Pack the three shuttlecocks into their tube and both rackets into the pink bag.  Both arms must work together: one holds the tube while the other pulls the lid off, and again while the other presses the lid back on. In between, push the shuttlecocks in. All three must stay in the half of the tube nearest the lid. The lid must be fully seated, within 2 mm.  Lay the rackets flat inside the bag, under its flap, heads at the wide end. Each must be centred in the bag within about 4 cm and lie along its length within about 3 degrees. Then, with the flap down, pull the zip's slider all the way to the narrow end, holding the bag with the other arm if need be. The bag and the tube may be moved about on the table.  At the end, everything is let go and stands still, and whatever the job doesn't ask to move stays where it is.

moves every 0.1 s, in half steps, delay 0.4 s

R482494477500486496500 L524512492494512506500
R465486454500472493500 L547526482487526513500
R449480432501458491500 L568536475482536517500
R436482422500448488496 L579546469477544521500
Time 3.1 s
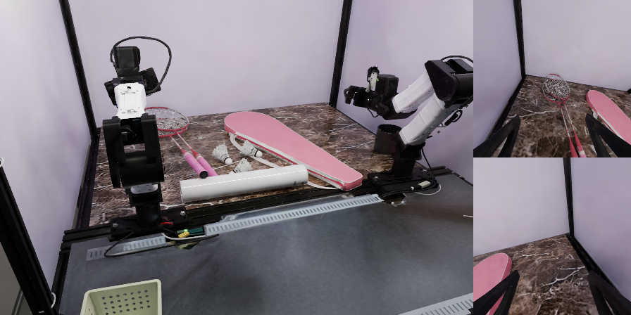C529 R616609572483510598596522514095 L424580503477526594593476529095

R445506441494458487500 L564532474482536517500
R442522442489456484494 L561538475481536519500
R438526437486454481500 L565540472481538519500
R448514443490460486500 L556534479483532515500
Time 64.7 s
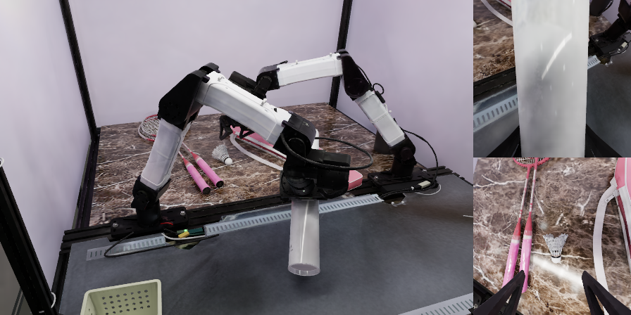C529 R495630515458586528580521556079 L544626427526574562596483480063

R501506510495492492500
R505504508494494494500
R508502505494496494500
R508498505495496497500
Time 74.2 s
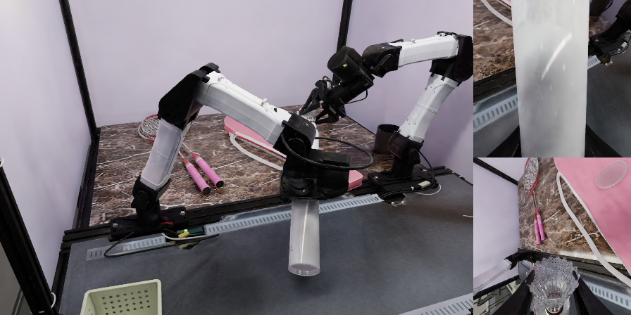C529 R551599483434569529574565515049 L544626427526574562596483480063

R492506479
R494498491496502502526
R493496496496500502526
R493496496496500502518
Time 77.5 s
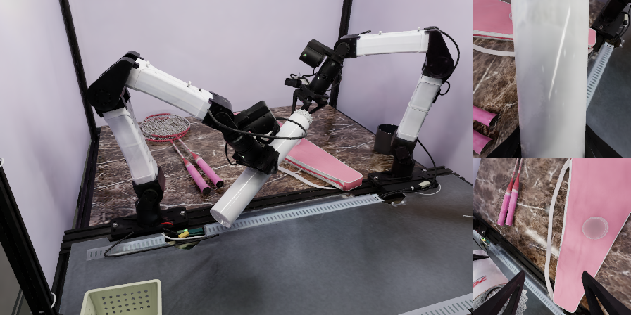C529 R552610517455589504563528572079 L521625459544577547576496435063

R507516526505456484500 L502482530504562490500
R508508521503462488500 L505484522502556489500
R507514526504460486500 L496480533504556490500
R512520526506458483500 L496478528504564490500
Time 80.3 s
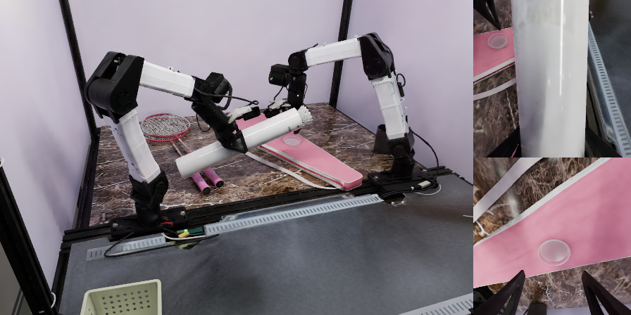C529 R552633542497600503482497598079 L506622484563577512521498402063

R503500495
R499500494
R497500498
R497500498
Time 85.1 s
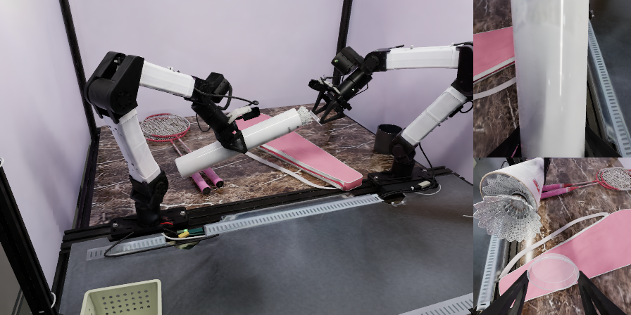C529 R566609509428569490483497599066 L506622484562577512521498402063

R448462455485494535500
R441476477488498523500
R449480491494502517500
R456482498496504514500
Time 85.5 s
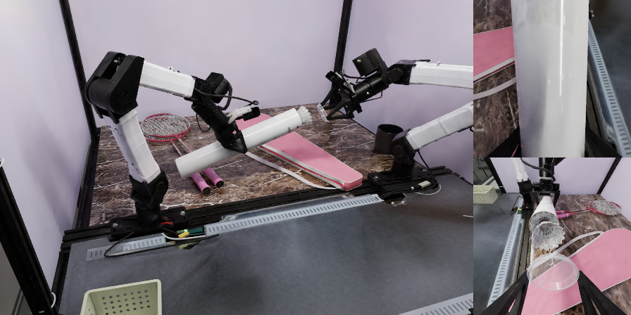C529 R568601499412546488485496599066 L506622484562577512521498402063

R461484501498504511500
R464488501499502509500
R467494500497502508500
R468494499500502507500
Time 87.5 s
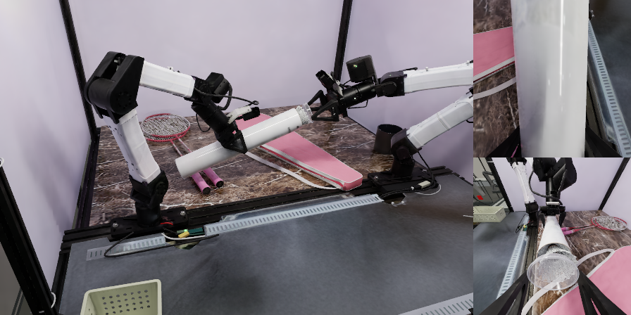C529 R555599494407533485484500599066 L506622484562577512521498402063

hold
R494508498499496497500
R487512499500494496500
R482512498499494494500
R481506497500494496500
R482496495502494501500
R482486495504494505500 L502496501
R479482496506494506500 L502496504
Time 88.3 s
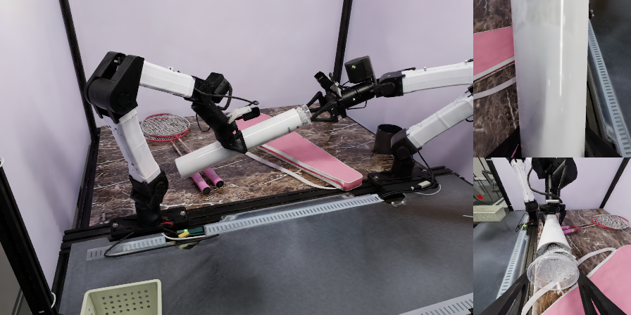C529 R554601494408535484483501599066 L506623484562578512521498402063

R479480496506496506500 L502496504
R483478496506496506500 L504496505
R487476499505496508500 L506494506
R491474499503496507500 L506492506503500495500
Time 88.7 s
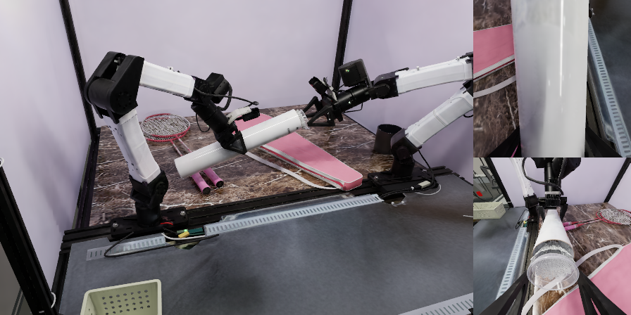C529 R552604494409538482482504598066 L506623484561578511521497402063

R491474499503498507500 L506494506
R493474500503496507500 L506494506
R493476500504496505500 L505494503
R494478498504498505500 L503496502
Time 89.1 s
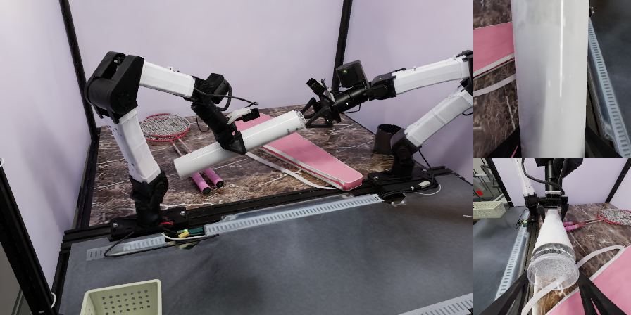C529 R551605493410539482482503598066 L505623483561579511521497402063

R497482498
R499488497
R499494497 L499502494
L499502494
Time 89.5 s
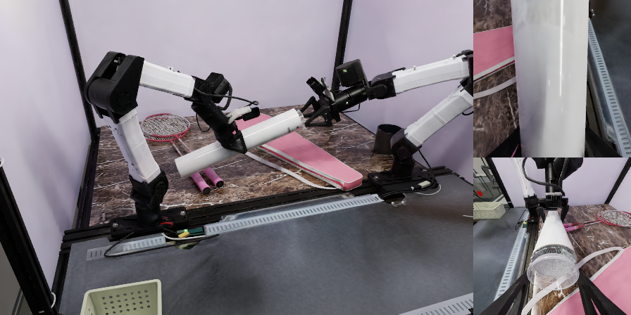C529 R550604493409538482481502598066 L506622484562578512521498402063

L499502494
L499502494
L499502494
R501504498 L499502494
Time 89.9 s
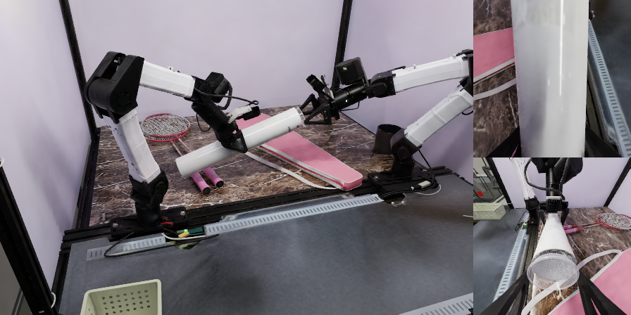C529 R549602493409537482481501598066 L506622485562577513521499402063

R500504500 L499502494
R500504500 L499502494
R502504501 L499502497
L499502497
hold
R502504501
R502504501
R502504501
R499504502
R497504501
R494504501
R493502500
R488502500
R485502498
R481502500
R478500500 L502498504
R481498500 L504496505
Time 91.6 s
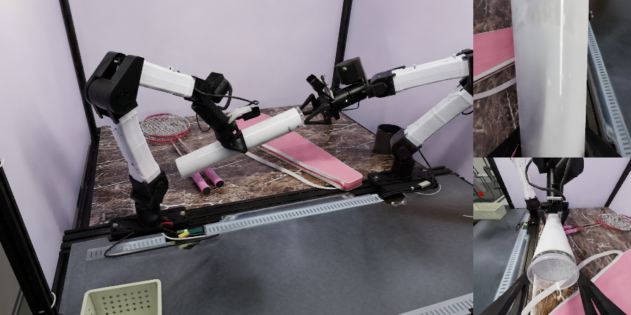C529 R549602493409537481480501598066 L506622484562577511521498402063

R486498500 L503496507
R489492502 L505492508505498496500
R489490502 L506492509505500496500
R489492502 L506492509505500496500
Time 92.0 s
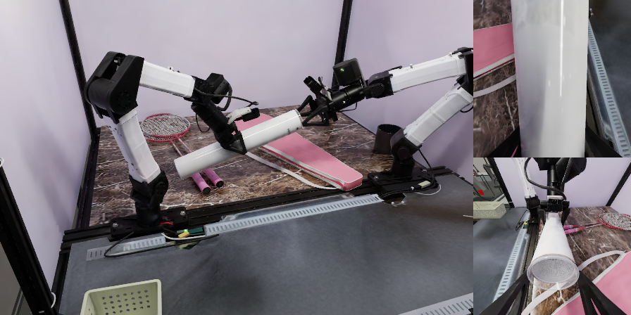C529 R548603492410538481480501598066 L506623483561578510521496402063

R491492504 L506492509
R491492504 L506492509
R493492503 L506494506
R496496502 L502496504
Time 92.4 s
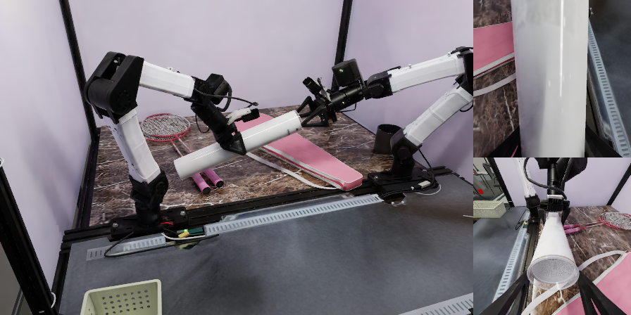C529 R547604492410538481479501598066 L505623483561578510521496402063

L502498504
L502498504
L502498504
L502498504
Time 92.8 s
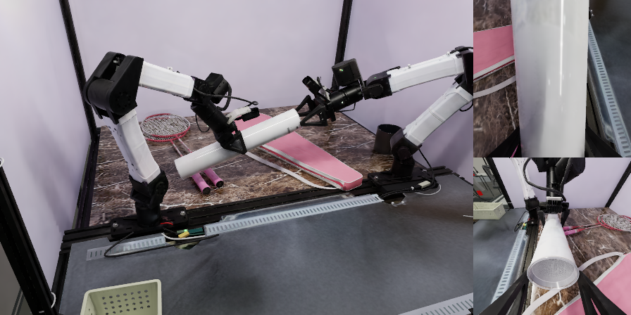C529 R546603492409537482480500598066 L506623483562578511521497402063

L503498502
L503498502
L503498502
L502498504
L502500504
L502498504
R498500499500500500514
R498500499500500500514
R498500499498500499511
R502494504 L486518489491498511500
R531476510 L478526482488498516500
R559466516 L477526481488498516500
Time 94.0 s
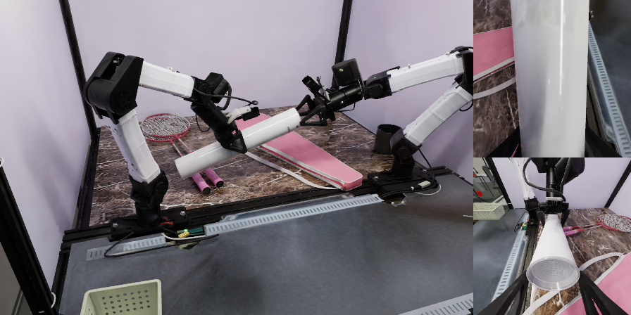C529 R546603492409537481480501598073 L507621485564576513521499402063

R561470512 L478526482488496516500
R558494518505506489495 L461522506486482515500
R548526518507512474495 L444516528484468514500
R529550528510524461492 L431510553483454513500
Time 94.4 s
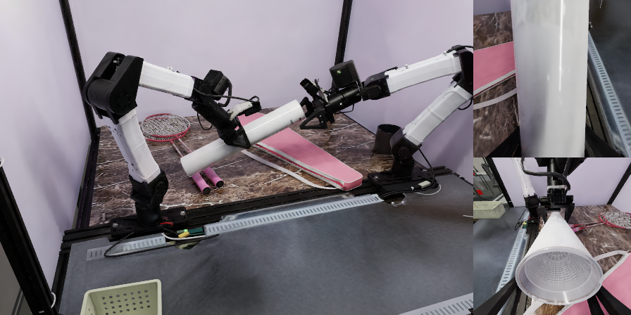C529 R547604493409538481481502598079 L509619486567572515520502402063

R518560540515534457492 L421504568483446513500
R504566543518538457492 L417504571483442513500
R496564540520540458492 L418510566480442513500
R500556538514532466492 L437518540483458513500
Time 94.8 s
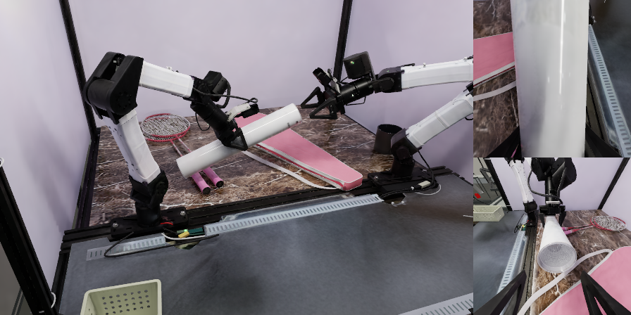C529 R553598495408537487485499599074 L505621487564576516526498403063

R500552540514534466492 L433520535482458510500
R501546543516536467492 L425518536482456510500
R501530532513530475492 L433516531485462509500
R500534531514530474492 L425514533485458509500
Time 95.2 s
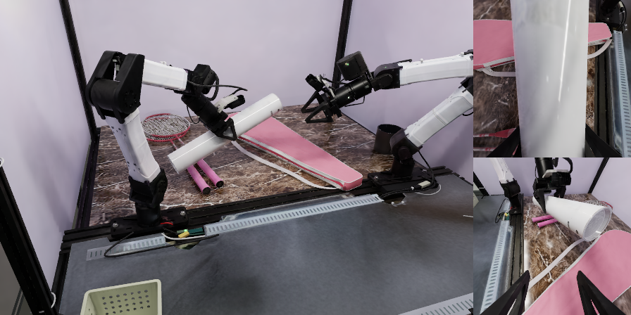C529 R553604499415552503499492600063 L495619499556578528550495414063

R502542534514534471492 L419518527485458509500
R501534532513530475495 L424518523485462509500
R500536531514532474494 L414518524485460509500
R503538533515534472495 L412518520483460508500
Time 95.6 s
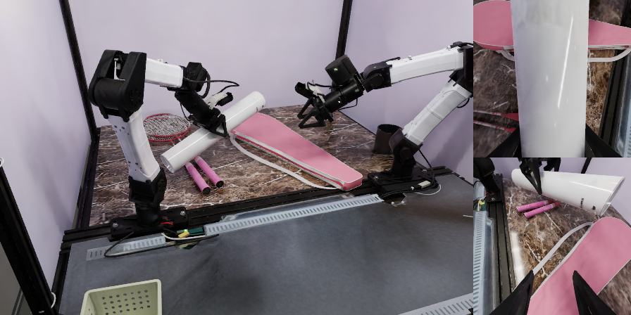C529 R550610503424562517510486598052 L487619504548581534565492424063

R501532529514530474500 L415518515483462508500
R501536529515532472500 L408520515482458510500
R504536531517534470500 L407522512482458510500
R506532528515532472500 L414522509483462508500
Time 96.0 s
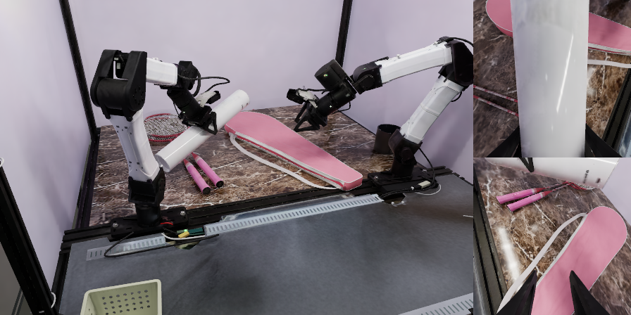C529 R548615506433569530521479595043 L477620509541583538577491437063

R506536528517532470495 L406524509483458508500
R510536530518534469495 L406526507483458508500
R510532525517530470500 L414524505485462509500
R510534525519532467500 L409528502483460508500
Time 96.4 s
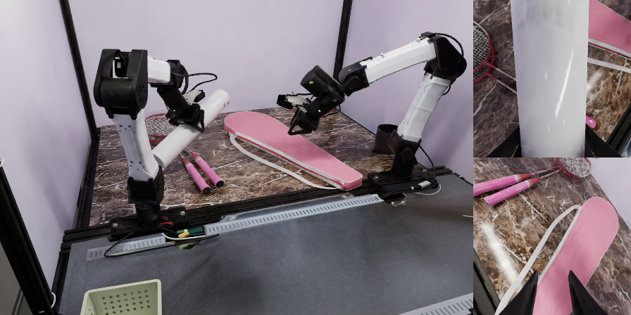C529 R544619508446573541530471591042 L464620513531585541588490453063

R513534525520534465500 L407532498483458508500
R513528525519530470500 L415530496484460506500
R516532524520532468500 L411536491484458506500
R522532526521532463500 L409540490484458506500
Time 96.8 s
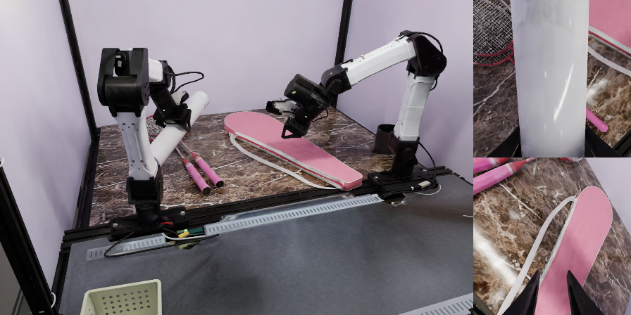C529 R541623511459576551537462585037 L452622515522588543595491470063

R518524523520530465500 L418538488486462508500
R519528522521530463500 L413546485486458508500
R525526523522530462500 L411548484486458508500
R525520523521528463500 L416550482486460508500
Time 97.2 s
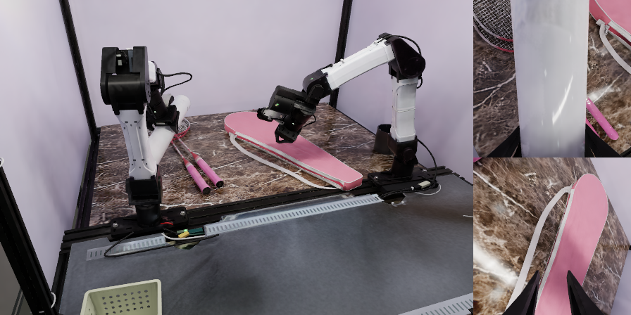C529 R537628512475576560544454577037 L441625516513590542599491488063

R527520522522528462500 L411560477483458508500
R531518522521528459500 L413564473483456508500
R532512520522524462500 L421560471484460506500
R540504519517516466500 L428570468484464506500
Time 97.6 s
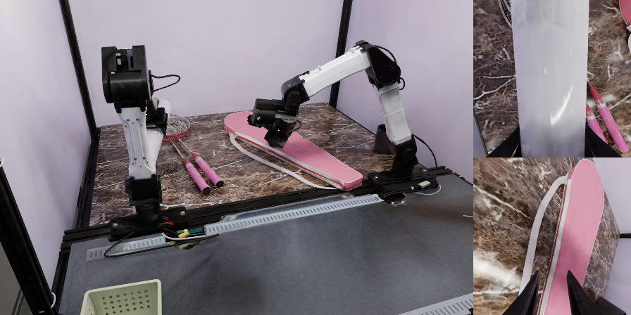C529 R532633514491575566549446568037 L430628516504591540600493506063

R550494515515508469500 L442572468485470505500
R545482515512504477500 L453574470485474505500
R536480514512502481500 L463564472486480503500
R532484513512500481500 L474558474489486502500
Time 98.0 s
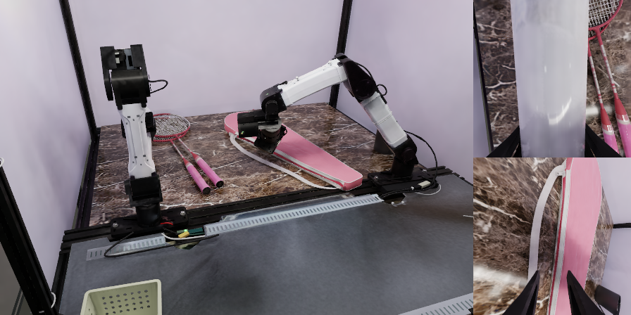C529 R529638515506572570552438559037 L418633516495593537597495524063

R532486513510500480500 L483554475491490504500
R527488510509498482500 L487554473489492502500
R522492507507498485500 L489554472489492502500
R516498505504500490500 L489548472489492502500
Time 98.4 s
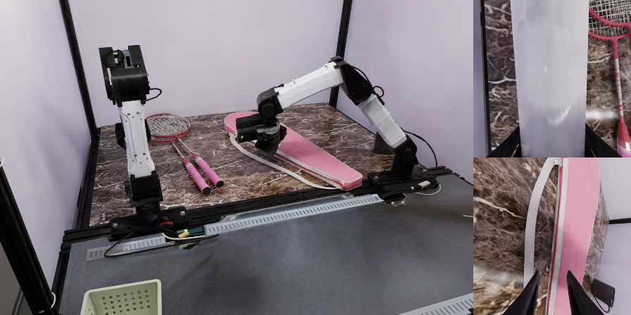C529 R531638516511570571551435556037 L413640515491594534594497533063

R511502502502500494500 L490548470489492502500
R507504500 L490546470489492502500
R503506499 L490550470489494502500
R501506498 L490546470487494501500
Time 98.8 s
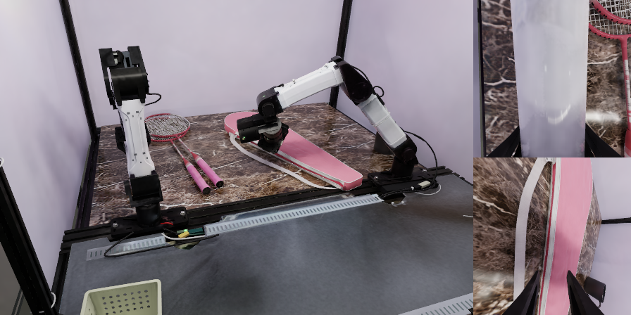C529 R534636517514566573548430554037 L412643515491593534594497534063

R501506498 L490540470487494501500
R501506498 L492534469489494502500
R501504498 L492530469489494502520
L492528469489494502520
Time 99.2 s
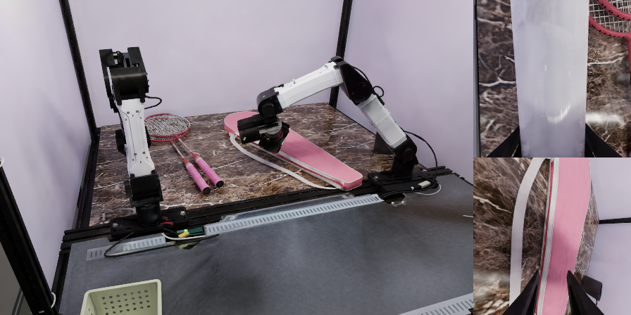C529 R535635517515566574546429553037 L412646515490593535594497535063

L492524471489494502514
L495518478490496501500
L499514483493498500500
L502510489
